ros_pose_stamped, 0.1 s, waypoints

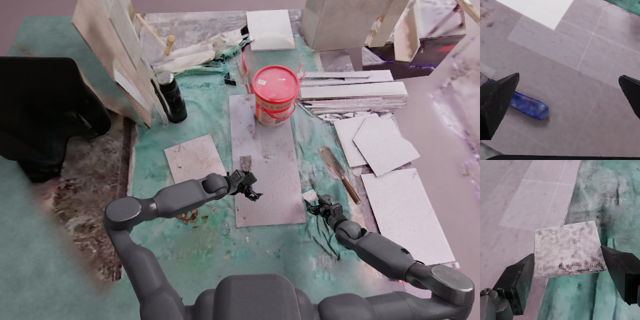R 487 -307 73, 69 27 -67, 36 -93 -1, 64. L 529 -47 138, 27 -60 -76, -88 -46 5, 88. Camera 75 16 1383, 43 1 -90, -1 -100 -2
right_pose: {position: {x: 0.4867, y: -0.3074, z: 0.0729}, orientation: {x: -0.898, y: -0.164, z: -0.401, w: 0.076}}
right_gripper: {position: 0.0642}
left_pose: {position: {x: 0.5288, y: -0.0465, z: 0.1376}, orientation: {x: 0.806, y: -0.478, z: 0.286, w: 0.199}}
left_gripper: {position: 0.0876}

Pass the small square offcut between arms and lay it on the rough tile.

right_pose: {position: {x: 0.4847, y: -0.2934, z: 0.0803}, orientation: {x: -0.883, y: -0.234, z: -0.394, w: 0.108}}
right_gripper: {position: 0.0227}
left_pose: {position: {x: 0.5241, y: -0.0519, z: 0.1366}, orientation: {x: 0.770, y: -0.528, z: 0.281, w: 0.223}}
left_gripper: {position: 0.0878}
